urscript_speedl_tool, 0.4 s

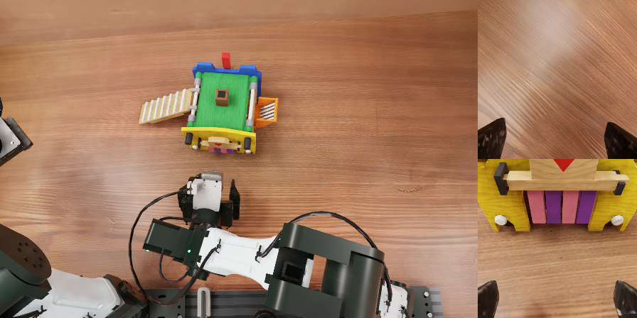R -82 740 202, 9 48 87, 99 0 -11, 80. L -478 634 236, -17 97 20, 76 0 65, 72. Camera 786, -4 94 33, 100 4 0

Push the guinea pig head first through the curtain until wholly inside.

halt
